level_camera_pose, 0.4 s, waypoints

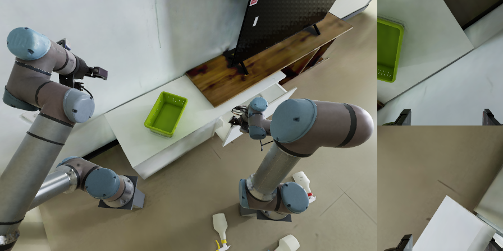R 331 1019 528, -6 99 8, -91 -9 40, 88. L -368 568 524, 3 88 48, -100 1 5, 87. Camera 1411, 2 88 47, 100 -2 0
R583755382494599508409491540088 L408642381503588548400501505087

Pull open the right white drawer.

R595754363498600502408498540088
